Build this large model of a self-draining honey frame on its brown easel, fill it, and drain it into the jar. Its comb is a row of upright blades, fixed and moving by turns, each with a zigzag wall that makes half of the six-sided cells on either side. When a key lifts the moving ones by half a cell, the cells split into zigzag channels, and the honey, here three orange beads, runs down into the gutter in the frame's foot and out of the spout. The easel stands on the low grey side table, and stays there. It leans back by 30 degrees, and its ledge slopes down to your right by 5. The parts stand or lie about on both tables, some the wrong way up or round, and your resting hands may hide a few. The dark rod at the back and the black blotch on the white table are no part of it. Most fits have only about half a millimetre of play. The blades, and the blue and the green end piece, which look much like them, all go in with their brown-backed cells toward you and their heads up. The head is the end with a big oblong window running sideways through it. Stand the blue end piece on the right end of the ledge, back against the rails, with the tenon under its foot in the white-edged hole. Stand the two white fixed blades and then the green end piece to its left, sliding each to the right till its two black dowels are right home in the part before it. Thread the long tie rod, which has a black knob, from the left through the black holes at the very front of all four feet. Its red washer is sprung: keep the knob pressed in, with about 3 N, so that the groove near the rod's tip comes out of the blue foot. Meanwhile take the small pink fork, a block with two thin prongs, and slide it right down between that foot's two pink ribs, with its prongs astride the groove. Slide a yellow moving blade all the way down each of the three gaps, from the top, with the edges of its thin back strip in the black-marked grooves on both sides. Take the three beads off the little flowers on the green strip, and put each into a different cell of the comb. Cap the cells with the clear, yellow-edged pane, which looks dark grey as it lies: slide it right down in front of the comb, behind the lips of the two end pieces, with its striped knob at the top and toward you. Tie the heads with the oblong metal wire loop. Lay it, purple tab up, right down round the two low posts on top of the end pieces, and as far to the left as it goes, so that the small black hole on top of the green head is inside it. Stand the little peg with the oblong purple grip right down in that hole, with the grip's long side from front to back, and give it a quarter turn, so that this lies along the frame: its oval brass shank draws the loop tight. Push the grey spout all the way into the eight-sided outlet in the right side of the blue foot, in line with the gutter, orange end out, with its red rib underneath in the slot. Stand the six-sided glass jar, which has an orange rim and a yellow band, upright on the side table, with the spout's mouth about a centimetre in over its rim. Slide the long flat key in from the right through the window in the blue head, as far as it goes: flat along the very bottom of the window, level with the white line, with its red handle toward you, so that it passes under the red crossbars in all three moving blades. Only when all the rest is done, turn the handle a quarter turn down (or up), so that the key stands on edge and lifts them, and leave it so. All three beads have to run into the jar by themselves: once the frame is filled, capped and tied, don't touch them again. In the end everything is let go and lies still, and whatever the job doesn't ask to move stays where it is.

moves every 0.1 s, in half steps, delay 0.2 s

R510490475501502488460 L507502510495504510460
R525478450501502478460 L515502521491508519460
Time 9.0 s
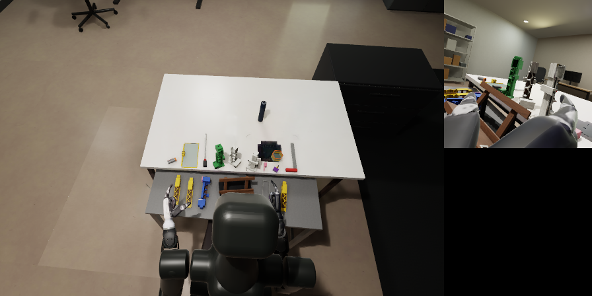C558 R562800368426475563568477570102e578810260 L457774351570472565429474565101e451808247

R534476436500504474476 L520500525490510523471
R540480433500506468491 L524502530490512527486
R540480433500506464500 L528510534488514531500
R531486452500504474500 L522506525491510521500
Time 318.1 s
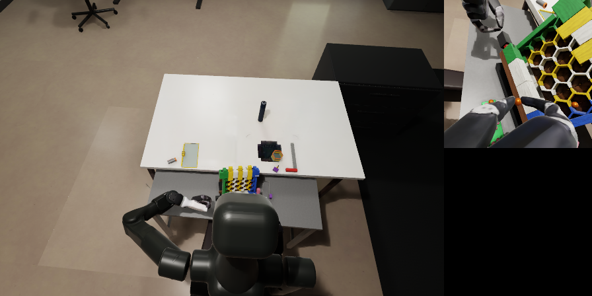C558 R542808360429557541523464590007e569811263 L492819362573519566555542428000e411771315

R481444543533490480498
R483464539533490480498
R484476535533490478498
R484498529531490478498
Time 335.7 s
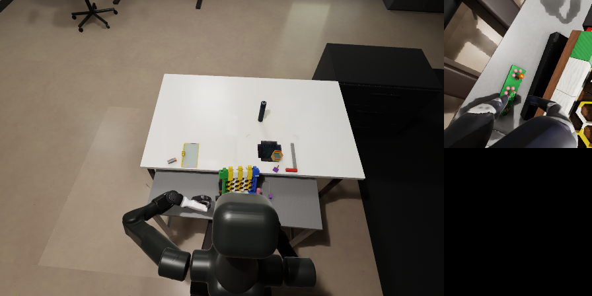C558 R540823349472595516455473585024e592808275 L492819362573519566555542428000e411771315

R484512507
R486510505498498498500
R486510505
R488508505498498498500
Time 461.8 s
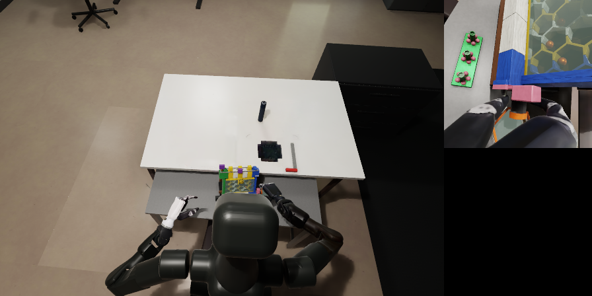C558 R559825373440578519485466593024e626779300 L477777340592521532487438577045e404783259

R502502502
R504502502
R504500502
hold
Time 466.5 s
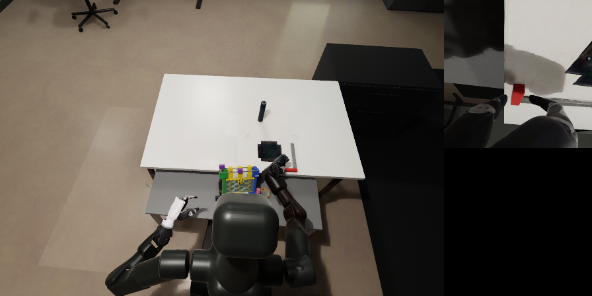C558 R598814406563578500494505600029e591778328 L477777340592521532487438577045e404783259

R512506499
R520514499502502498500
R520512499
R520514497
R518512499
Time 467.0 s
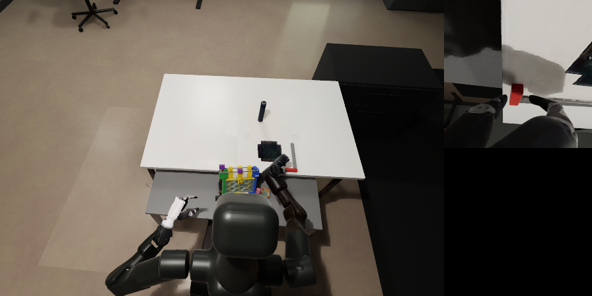C558 R600816407564577500494505600029e591778328 L477777340592521532487438577045e404783259

R518512499e493512492
R514508499e489512493
R504516496
R498520496
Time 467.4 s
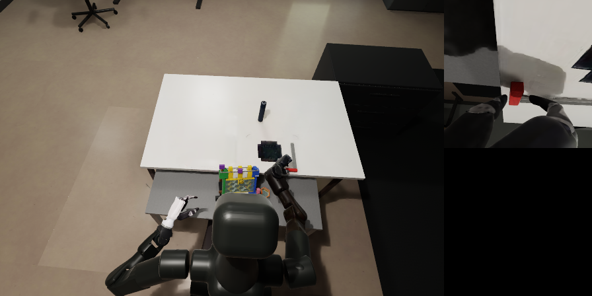C558 R605816407565576500495504600029e592779327 L477777340592521532487438577045e404783259

R506516498
R506510498
R502506498
R502502500
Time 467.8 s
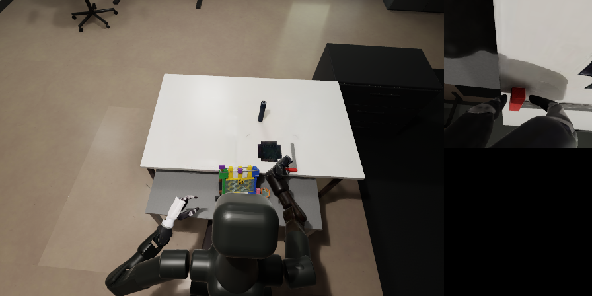C558 R605819407564576500494505600029e591780326 L477777340592521532487438577045e404783259

R500500500500502500468
R500500500500502500468e492506499
R498500500502502502489
R496504498500500502489
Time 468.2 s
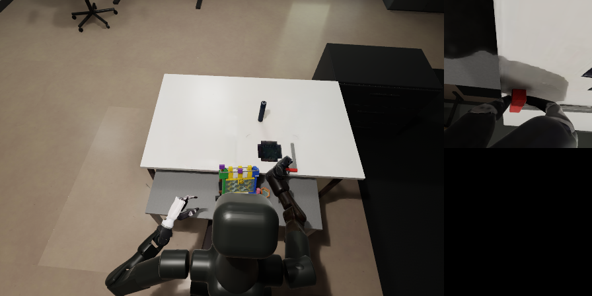C558 R606819407565576499496505600017e591780326 L477777340592521532487438577045e404783259

R498502500500500500488
hold
hold
hold
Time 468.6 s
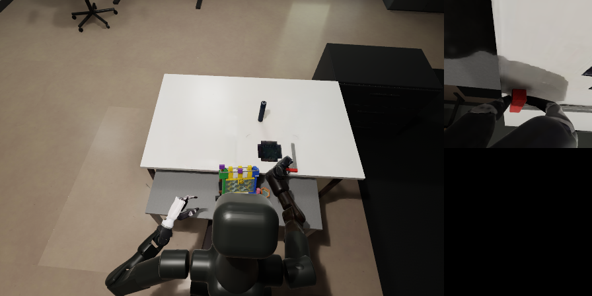C558 R605820406564577499496505600017e590781326 L477777340592521532487438577045e404783259

hold
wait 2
R504496498500486500490
R508494495500472500490
R521496489500468498490
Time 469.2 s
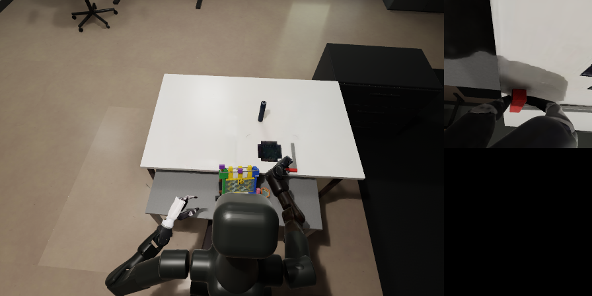C558 R604819407564577502491504600017e592782324 L477777340592521532487438577045e404783259

R537500483500470496490
R533502486500482498490
R533502486498482498490
R523502488498474498490
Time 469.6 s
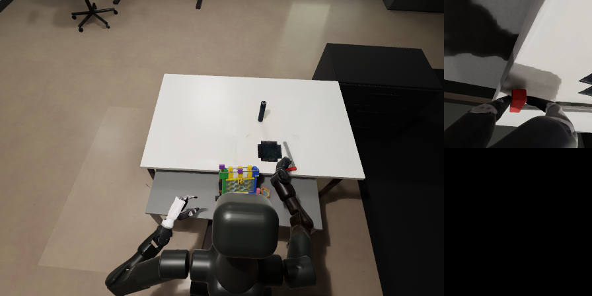C558 R606819406562577516471504596017e601783319 L477777340592521532487438577045e404783259

R521500491500480498490
R525502488500486498490e547484483
R521504491498486500490e547480485
R520498495500492498522
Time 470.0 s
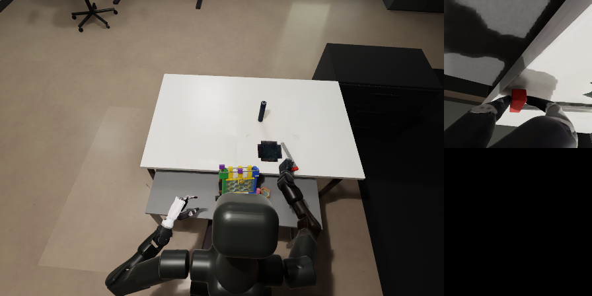C558 R607820405559577525456505590017e608783315 L477777340592521532487438577045e404783259

R518496497500500498522
R508498497500500500512
R504498498500500500505
hold
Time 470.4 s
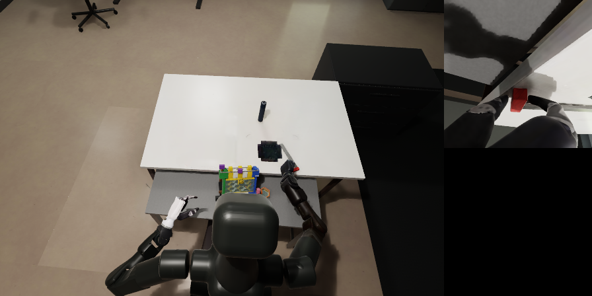C558 R609819404558576527453504588027e612781314 L477777340592521532487438577045e404783259

R504502498
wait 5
R496498500503502486500
R492496503508506469500
R486500503510508465500
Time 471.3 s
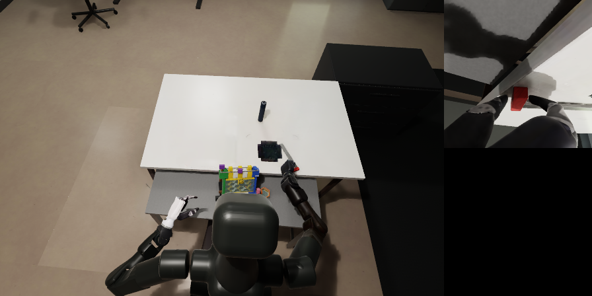C558 R610819404562574527454506589027e611781314 L477777340592521532487438577045e404783259

R478506501508506467500
R480504501508506467500
R482504503508506467500
R482502503508506467500
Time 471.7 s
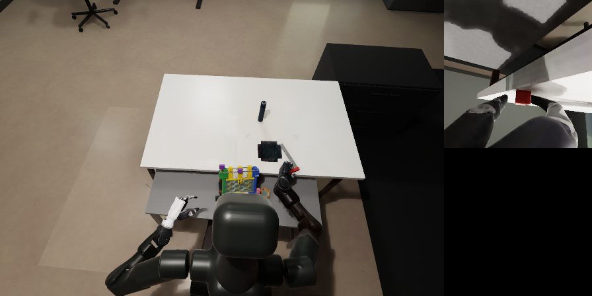C558 R610819403581553527462512592028e606784315 L477777340592521532487438577045e404783259

R480502503508506467500
R482500505505504482500
R482502505
R486500505
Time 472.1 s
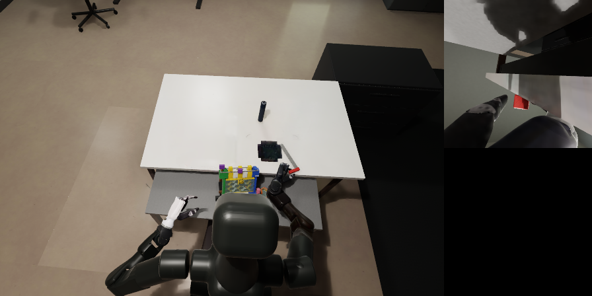C558 R610819403591533524469515594028e600786317 L477777340592521532487438577045e404783259

R488500503
R490502503
R490502503
R490500503
R492500503
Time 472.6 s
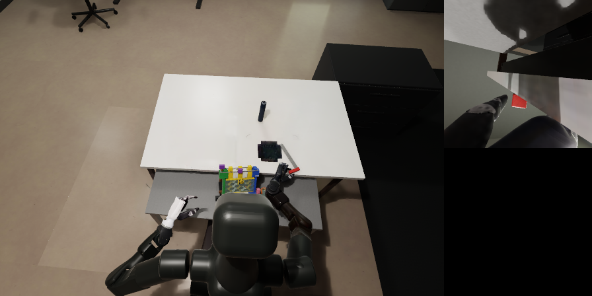C558 R609819403591533524470515594028e598786318 L477777340592521532487438577045e404783259

hold
hold
hold
hold
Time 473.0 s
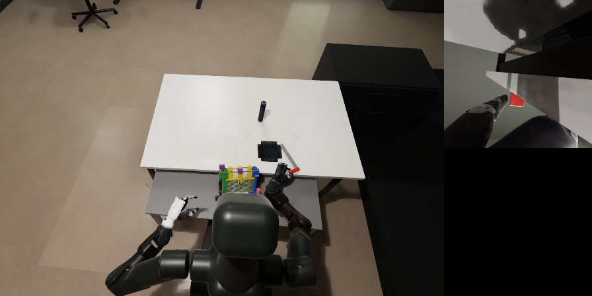C558 R608819404591533525469515594028e598786318 L477777340592521532487438577045e404783259

R502500500500500500469
R502500500500500500469
R502500500500500500488
R502500500500500500488
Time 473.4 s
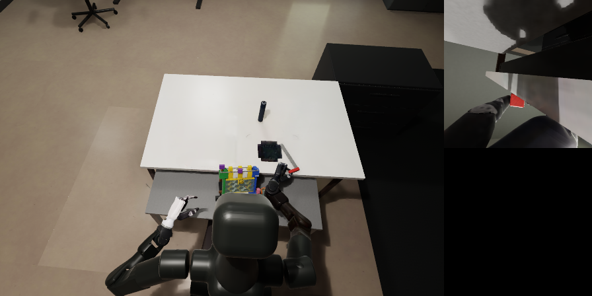C558 R608820404591533525469515594017e598786318 L477777340592521532487438577046e404783259

R502500500500500500488
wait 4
R502482498
R504464498
R510456495498490498490
R516456493496482496490
R525458488496472494490
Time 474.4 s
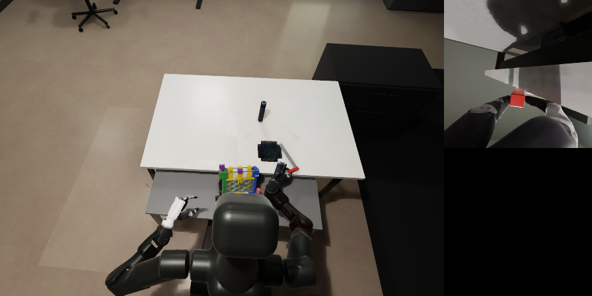C558 R606816403589535528465516592017e602785317 L477777340592521532487438577046e404783259

R531460486493468492490
R539462481491468493490
R541460481492466495490
R541460481490466495490
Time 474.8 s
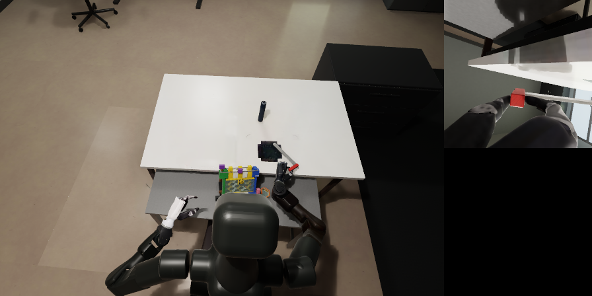C558 R606809402580537547444521580017e615779312 L477777340592521532487438577046e404783259

R543460483490468495490e587416476
R543458485490470497490e579408479
R546448493492470497490
R546440499494470498490
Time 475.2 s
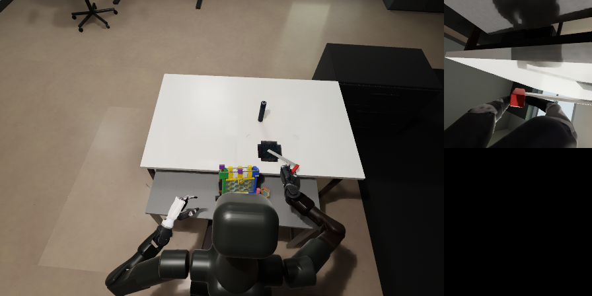C558 R608808397565546561424528559017e630768307 L477777340592521532487438577046e404783259

R541456491488470501490
R541466487486472503490e543416481
R543468489486474505490e533418488
R546462497490476507490
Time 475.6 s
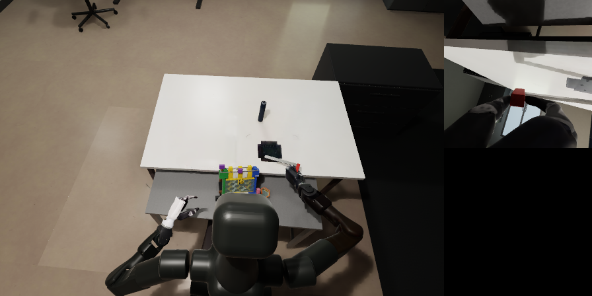C558 R611803394545555570411528535017e639754303 L477777340592521532487438577046e404783259

R544458501491476511490
R538476493487476513490
R536484494487476513490
R530490494487478517490e495466520
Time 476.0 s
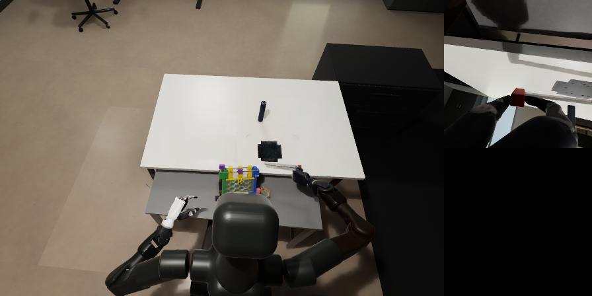C558 R615799392523566571403521512017e643744302 L477777340592521532487438577046e404783259

R526494496487478519490e488474531
R519482511497488508490
R503478520504496504490
R484496505501492508490
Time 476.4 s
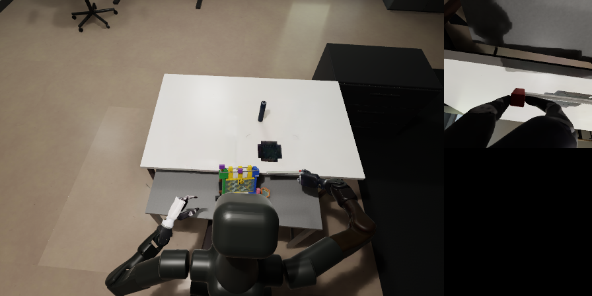C558 R621799389506575566401511496017e642740305 L477777340592521532487438577046e404783259

R482502499497492508490
R488504499497494508490e491494517
R486502499497492508490e491492519
R495494508
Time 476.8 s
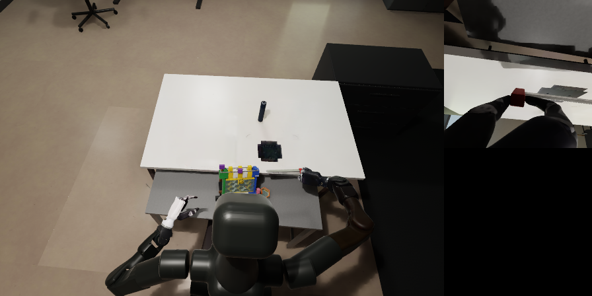C558 R618800388497577564400504491017e641740307 L477777340592521532487438577046e404783259

R495488512
R497494508
R498496504
R498496504
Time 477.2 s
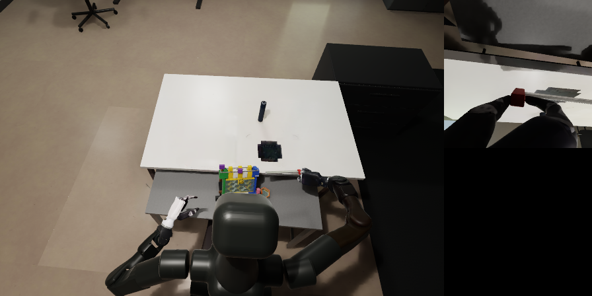C558 R617800388495577563401503489017e640740309 L477777340592521532487438577046e404783259

R498496504
R498498504
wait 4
R488494501
R480492499502500500490
R476490498
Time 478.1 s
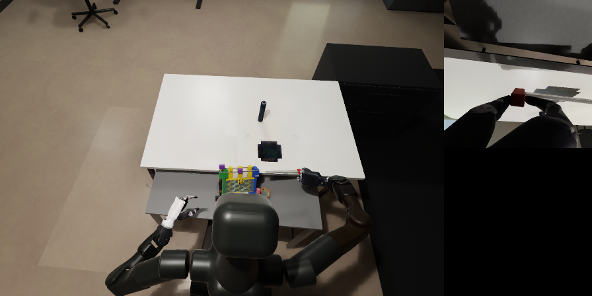C558 R616800389495577564401503489017e640740309 L477777340592521532487438577046e404783259

R490496497
R494496496
R492498497e500482502
R488496497500500498490e500480504
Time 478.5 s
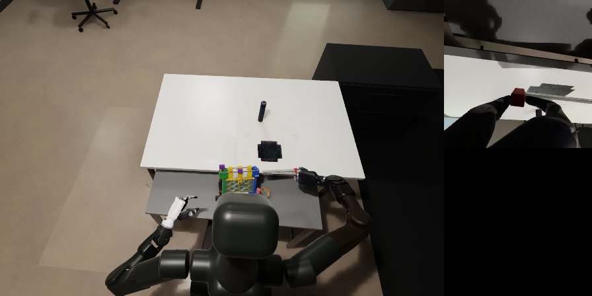C558 R612799389494576565401503488017e640738309 L477777340592521532487438577046e404783259

R488490501
R486486503
R494496498502498500490
hold
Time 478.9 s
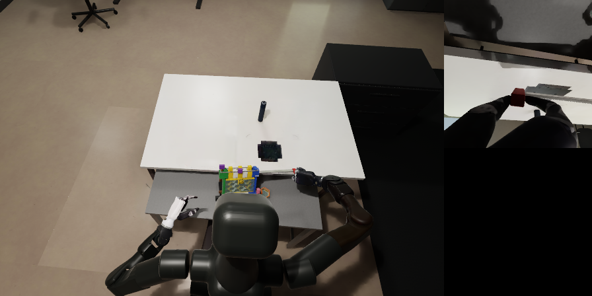C558 R609798389495576565401504488017e640737309 L477777340592521532487438577046e404783259

R504500498
R504502496
R504502496
R504502498
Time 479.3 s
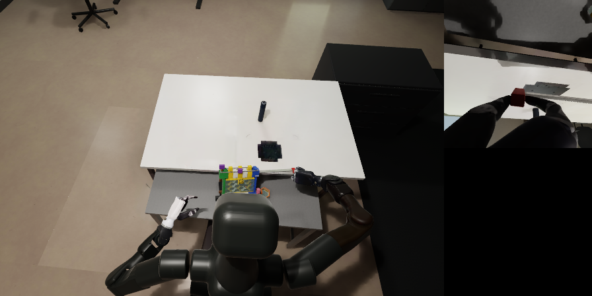C558 R609798389494576565401503488017e640736309 L477777340592521532487438577046e404783259

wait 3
R498500498
R494502496
R492502497
R490500499
R490500499
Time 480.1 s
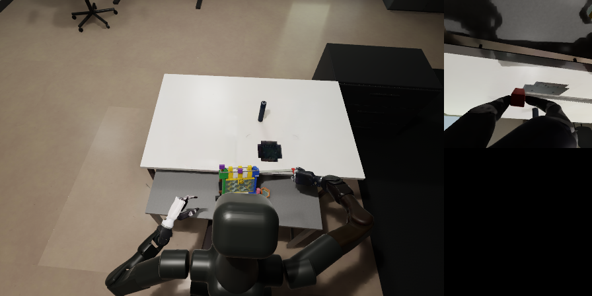C558 R608798389494576565401503487017e640736309 L477777340592521532487438577046e404783259

R490502499
R488504497
R488506497e498490504
R486506495e498490504
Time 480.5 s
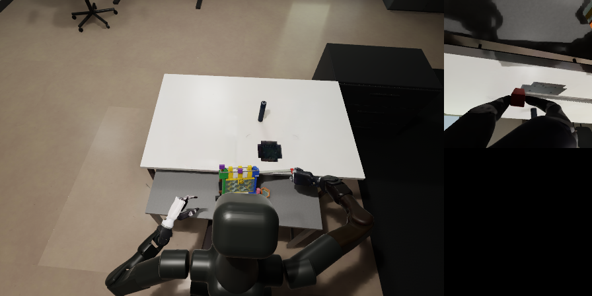C558 R606798388495575565401504487017e641736309 L477777340592521532487438577046e404783259

R486502497
R484498499
R484502497
R484506495
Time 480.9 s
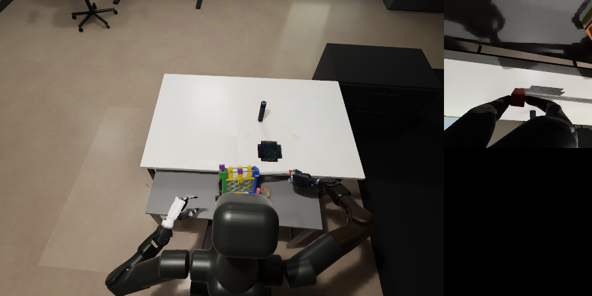C558 R604800387495576565401504488017e641735309 L477777340592521532487438577046e404783259

R482508495
R488506497
R494504498
R496504498
